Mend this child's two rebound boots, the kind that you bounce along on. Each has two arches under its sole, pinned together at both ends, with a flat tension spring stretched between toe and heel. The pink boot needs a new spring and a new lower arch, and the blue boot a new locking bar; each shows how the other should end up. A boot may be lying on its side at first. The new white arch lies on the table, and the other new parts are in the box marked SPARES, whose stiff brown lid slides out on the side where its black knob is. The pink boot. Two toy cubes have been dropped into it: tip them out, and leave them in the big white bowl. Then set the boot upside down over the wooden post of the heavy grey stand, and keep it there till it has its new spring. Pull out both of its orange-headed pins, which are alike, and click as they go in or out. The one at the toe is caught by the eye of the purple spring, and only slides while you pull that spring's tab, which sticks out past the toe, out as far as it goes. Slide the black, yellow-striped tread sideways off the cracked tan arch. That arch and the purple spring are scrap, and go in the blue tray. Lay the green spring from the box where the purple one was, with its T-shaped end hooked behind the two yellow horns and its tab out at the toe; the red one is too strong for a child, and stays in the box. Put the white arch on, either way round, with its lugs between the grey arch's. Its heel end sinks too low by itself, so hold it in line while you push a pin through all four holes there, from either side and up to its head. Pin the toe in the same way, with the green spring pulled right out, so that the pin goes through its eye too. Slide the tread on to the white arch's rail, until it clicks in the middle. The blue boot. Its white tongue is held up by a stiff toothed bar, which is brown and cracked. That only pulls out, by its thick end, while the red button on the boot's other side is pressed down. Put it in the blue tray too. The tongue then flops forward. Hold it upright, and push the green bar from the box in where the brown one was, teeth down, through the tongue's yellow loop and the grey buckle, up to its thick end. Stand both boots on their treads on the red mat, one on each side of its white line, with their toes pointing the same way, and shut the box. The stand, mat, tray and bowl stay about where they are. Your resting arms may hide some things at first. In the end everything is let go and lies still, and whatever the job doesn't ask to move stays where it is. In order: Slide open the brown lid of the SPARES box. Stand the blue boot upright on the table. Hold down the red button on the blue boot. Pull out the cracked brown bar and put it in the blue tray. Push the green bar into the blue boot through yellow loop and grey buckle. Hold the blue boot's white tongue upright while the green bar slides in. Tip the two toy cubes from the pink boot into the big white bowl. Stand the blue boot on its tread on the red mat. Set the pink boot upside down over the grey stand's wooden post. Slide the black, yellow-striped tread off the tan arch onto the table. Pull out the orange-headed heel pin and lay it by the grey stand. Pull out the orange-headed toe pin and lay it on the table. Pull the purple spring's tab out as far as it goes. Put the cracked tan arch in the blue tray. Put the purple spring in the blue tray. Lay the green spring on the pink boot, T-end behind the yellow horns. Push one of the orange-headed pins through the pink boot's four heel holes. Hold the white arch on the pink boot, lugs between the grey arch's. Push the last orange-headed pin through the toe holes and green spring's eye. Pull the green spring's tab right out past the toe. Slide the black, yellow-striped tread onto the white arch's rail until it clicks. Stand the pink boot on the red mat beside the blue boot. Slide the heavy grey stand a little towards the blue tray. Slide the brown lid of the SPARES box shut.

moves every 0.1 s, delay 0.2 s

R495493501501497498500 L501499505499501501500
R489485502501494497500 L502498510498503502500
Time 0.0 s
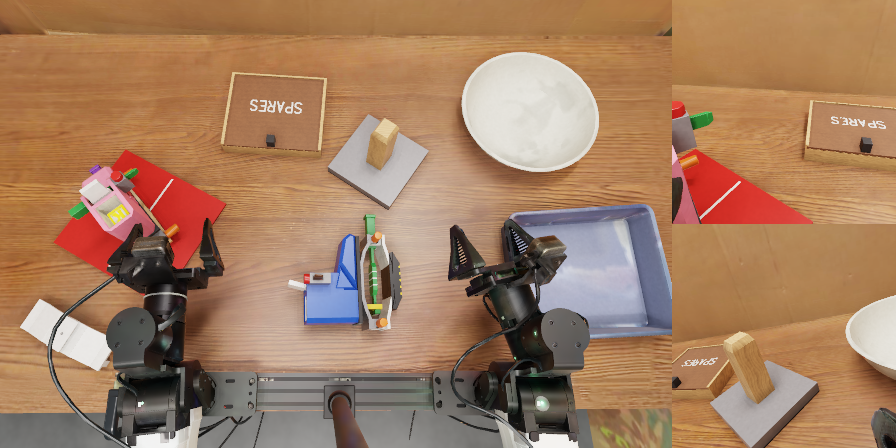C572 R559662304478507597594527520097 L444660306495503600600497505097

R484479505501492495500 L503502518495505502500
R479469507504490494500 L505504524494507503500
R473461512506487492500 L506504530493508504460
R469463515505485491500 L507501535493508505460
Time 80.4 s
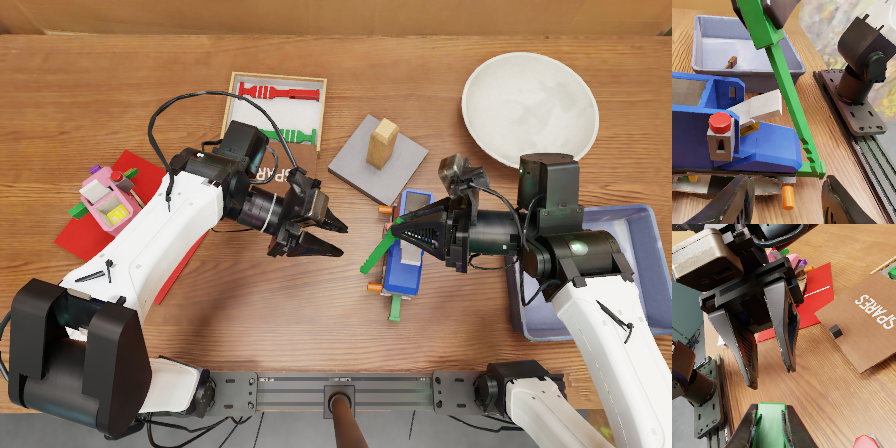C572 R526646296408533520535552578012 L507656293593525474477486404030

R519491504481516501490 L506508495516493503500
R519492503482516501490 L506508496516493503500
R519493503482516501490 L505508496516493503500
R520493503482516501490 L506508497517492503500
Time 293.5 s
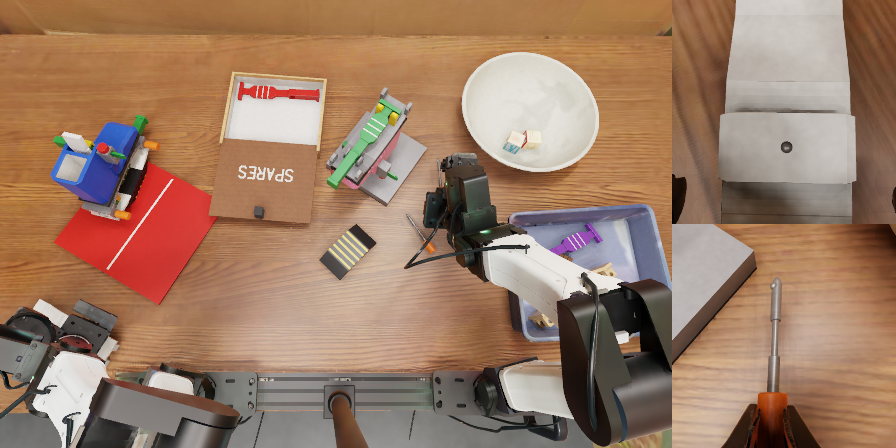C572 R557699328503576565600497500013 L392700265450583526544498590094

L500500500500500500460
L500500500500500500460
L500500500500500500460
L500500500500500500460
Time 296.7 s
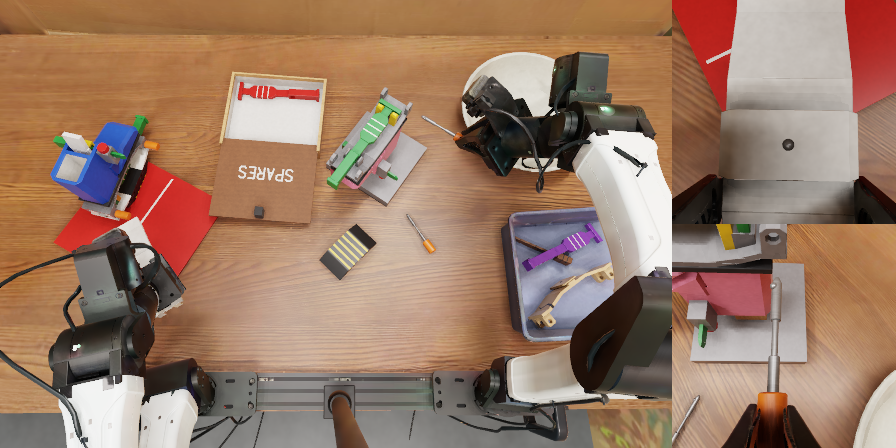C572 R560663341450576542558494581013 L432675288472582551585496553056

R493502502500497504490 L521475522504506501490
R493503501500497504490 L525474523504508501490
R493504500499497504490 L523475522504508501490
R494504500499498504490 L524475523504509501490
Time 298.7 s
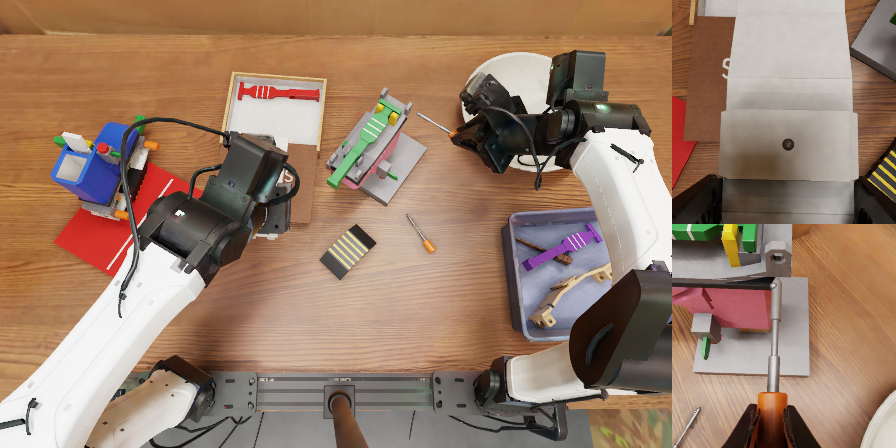C572 R558663342446573542556495583013 L479658315507582557600497492056

L533477522504515499490
L533477522503515499490
L536476523503516499490
L533477521503515499490
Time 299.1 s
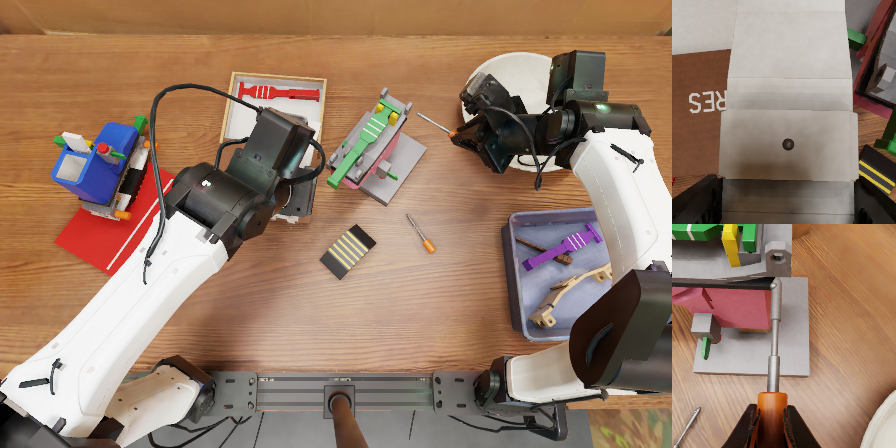C572 R558663342446573542556495583013 L489655321515581556598497479056

L533479519503516499490
L535478520503517500490
L532479519503515500490
L535480519502516500490
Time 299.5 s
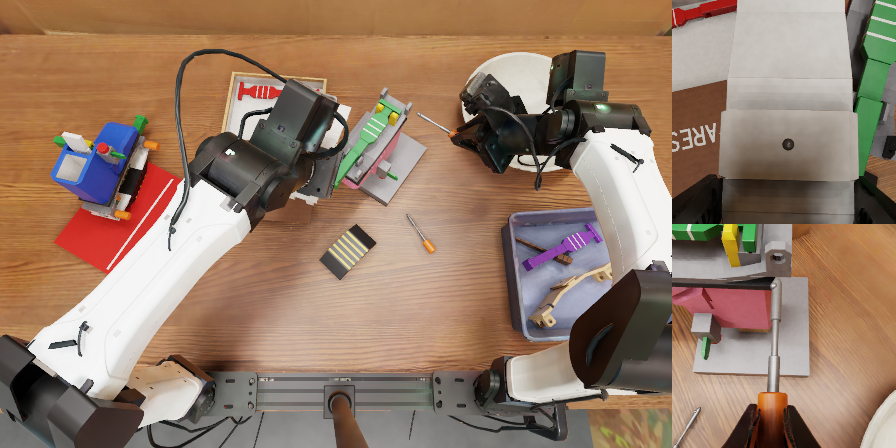C572 R558663342446573542556495583013 L498651327522581555594497467056

L536481520502517500490
L533482519503515499490
L530484517502514499490
L527485516501513500490
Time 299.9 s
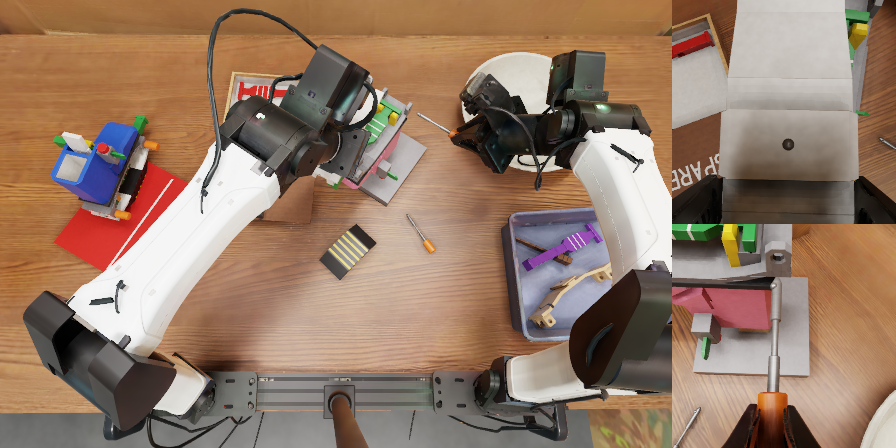C572 R558663342446573542556495583013 L508647333528580552589499455056

L527484517502512500490
L523486514502510500490
L514489506503507499490
L506491500503504498490
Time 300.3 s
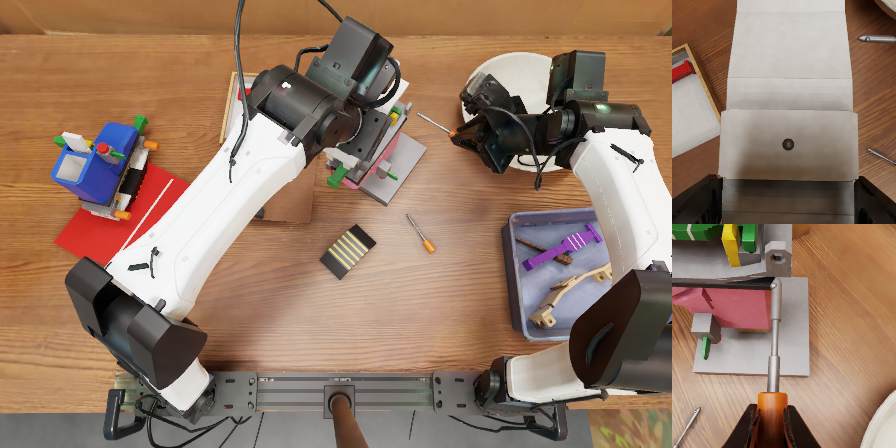C572 R558663342446573542556495583013 L515646338532581549584499446056

L504495499502503498490
L503499498502503498490
L503499498502503498490
L502499498501503499490
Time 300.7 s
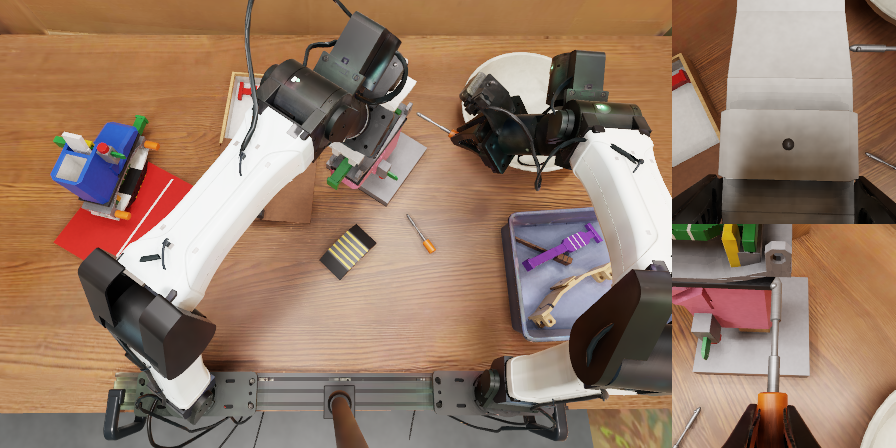C572 R558663342446573542556495583013 L517646339533581549583500444056

L503496498502503498490
L503494499502503498490
L502494498502503498490
L502490498502503498490
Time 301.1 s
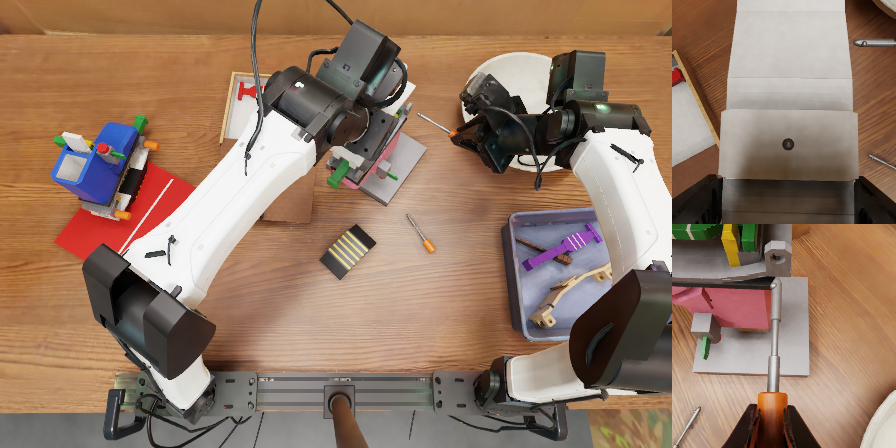C572 R558663342446573542556495583013 L517650340533581548583500444056

L502490498502503498490
L502489498502503498490
L502488498502503498490
L501489498502502498490
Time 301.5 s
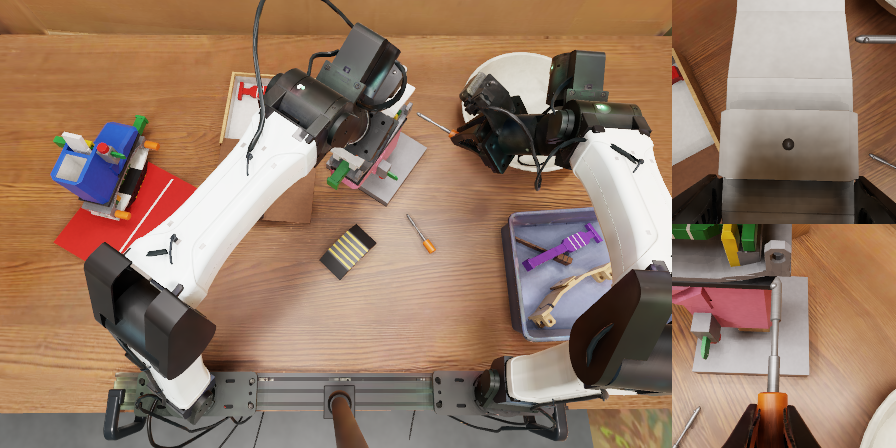C572 R558663342446573542556495583013 L517651340533581548583500444056

L501489499
L500490499
L500494500
L500497501
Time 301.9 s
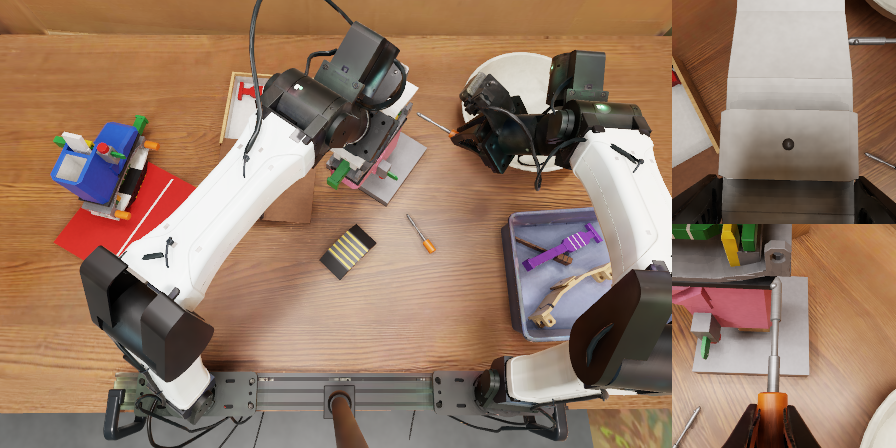C572 R558663342446573542556495583013 L518649339535581548582499443056

hold
hold
hold
hold
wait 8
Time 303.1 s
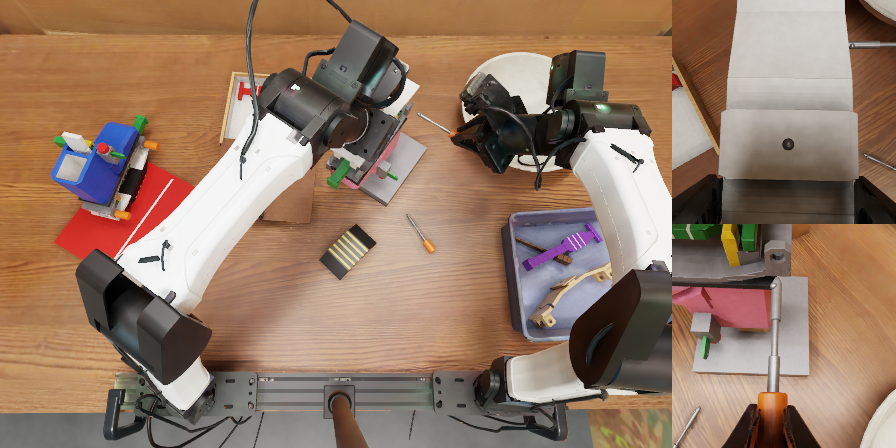C572 R558663342446573542556495583013 L518648339535580548582499442056

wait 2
R498500500 L499508502498500501490
R497499501 L497514503497499502490
R497499501500501501490 L497518503495500503490
R496499502 L497522503494500503490
R496499502 L497525504494500503490
R496499501 L497523503495500503490
R496499501 L498517501496500502490
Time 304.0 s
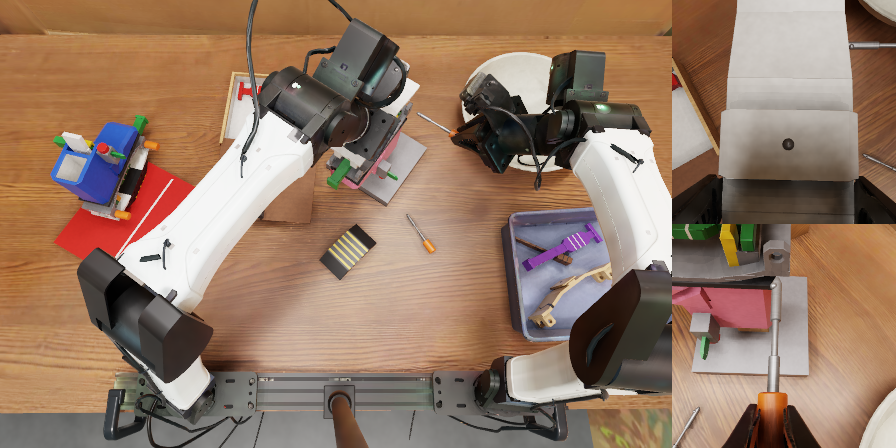C572 R558663342446573542556494583013 L518648339535580548582499442056

R496499501 L499513499498500502490
R496499501 L500510499499501501490
R497499500 L500508498
L499508497
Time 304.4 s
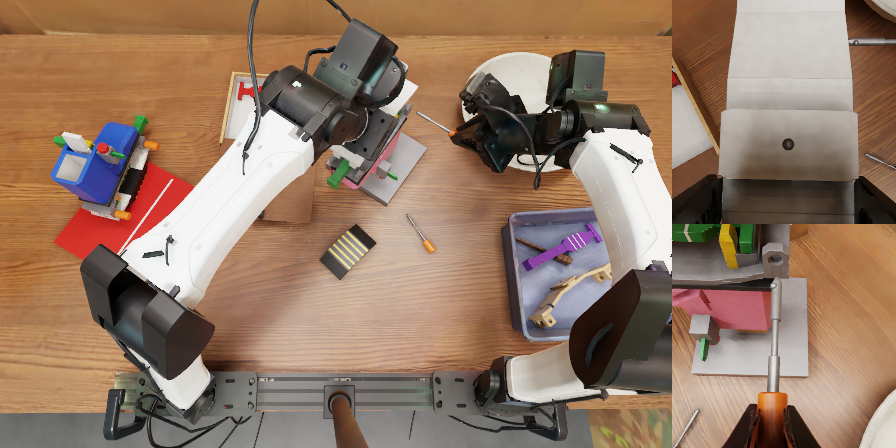C572 R557663342446573542556494582013 L518649340535581548582498443056

L499509496
L499509497
L499509497
L498509497
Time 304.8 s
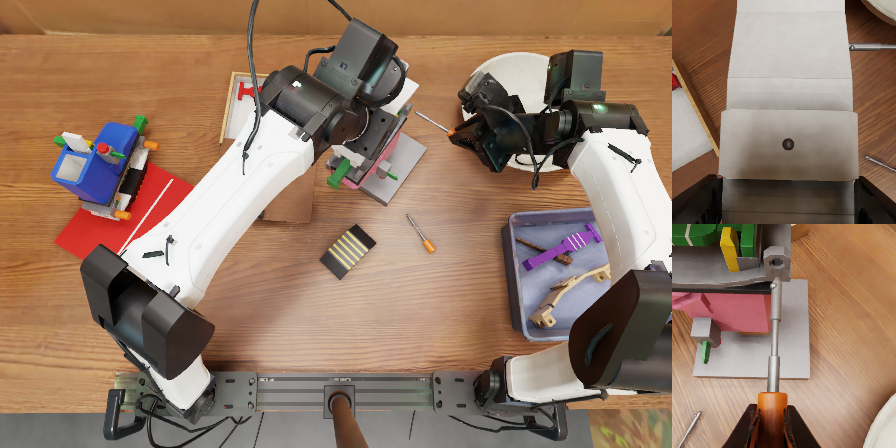C572 R557663342446573542557495582013 L518649340535580548582499442056

L498509497
L498509497
L499508497
L499506497
L500503499
L500503499
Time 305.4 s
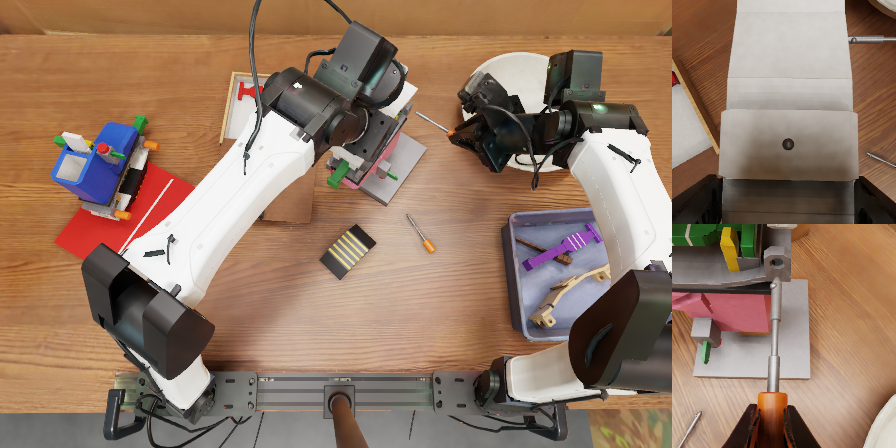C572 R557663342446573542557495582013 L517650339535581547582499442056

hold
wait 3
L502500499501500499490
L504500498501501499490
L503499498
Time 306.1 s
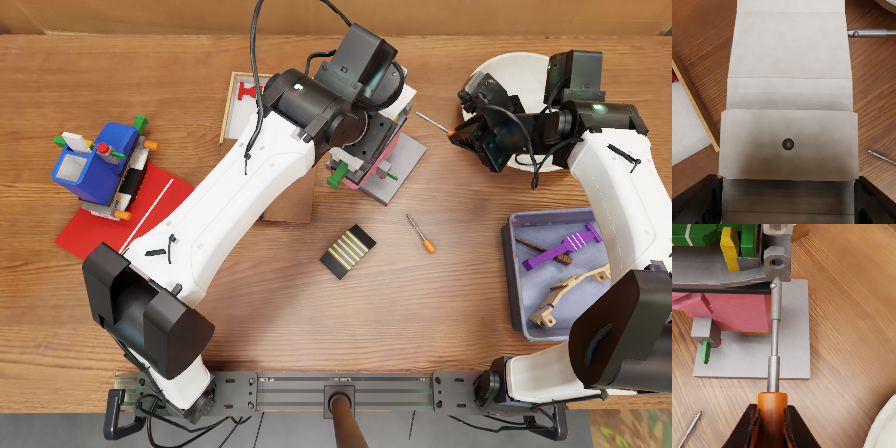C572 R557663342446573542557495582013 L517651339534582547581499442056

L502496498
L502495499
L502495499
L502495499
L502495498
L502495499
L501496499
L501496499
